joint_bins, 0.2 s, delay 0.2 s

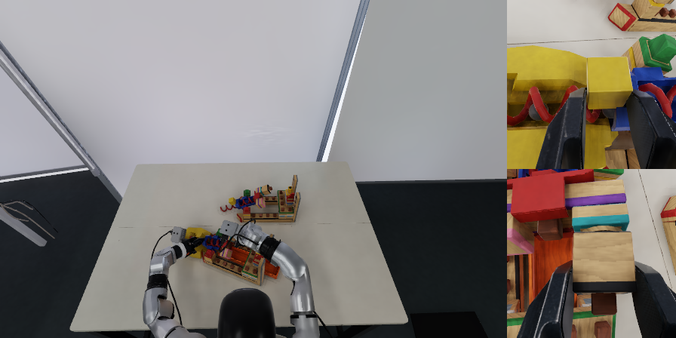R joints -111 -22 86 35 67 58 27, 382 33 134, 36 30 -88, 90 -36 25, 31. L joints -53 52 -23 43 -58 38 -41, 411 192 82, 65 -60 -46, -41 -79 45, 24. Camera -64 -9 1015, 67 -3 -74, -4 -100 0

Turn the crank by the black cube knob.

133 123 126 118 131 129 118 58 128 128 128 127 128 128 128 28
